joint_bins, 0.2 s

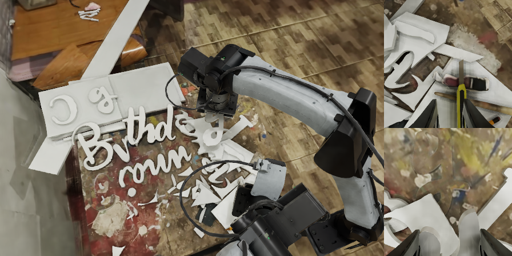R joints 31 132 123 -76 11 63, 417 -95 103, 17 -12 -98, -53 -85 1, 50. L joints -75 100 76 -37 -21 -35, 167 -87 136, 46 -35 -82, -57 -82 3, 23. Camera 131 88 695, 39 -15 -91, -35 -94 0

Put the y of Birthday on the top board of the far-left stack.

128 128 128 128 128 128 116 153 115 117 148 132 155 56
